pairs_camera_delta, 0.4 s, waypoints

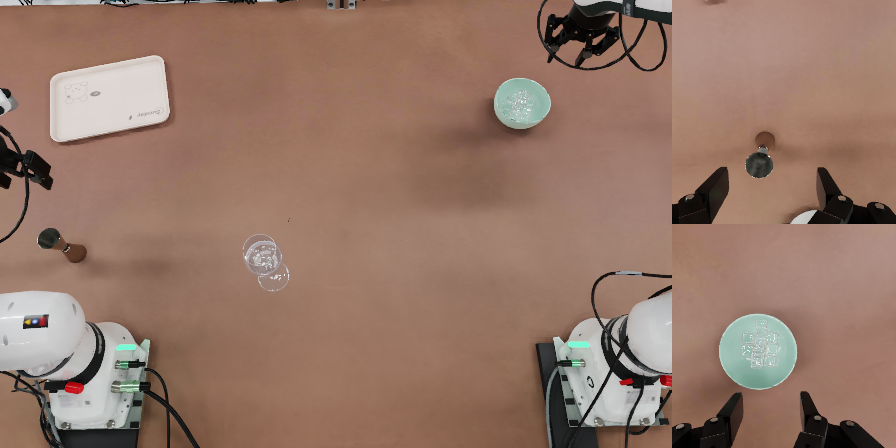R 488 -353 1001, 2 39 92, 96 25 -13, 53. L -572 -75 871, 3 38 93, 100 2 -4, 76. Camera 1040, -1 -36 -93

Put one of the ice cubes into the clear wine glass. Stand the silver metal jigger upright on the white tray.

R: position x=-32 y=+30 z=+101 rotation rx=+1.2 ry=+0.7 rz=+3.9 grip=+1 | L: position x=-30 y=+92 z=+77 rotation rx=+1.3 ry=-0.5 rz=+1.6 grip=+1
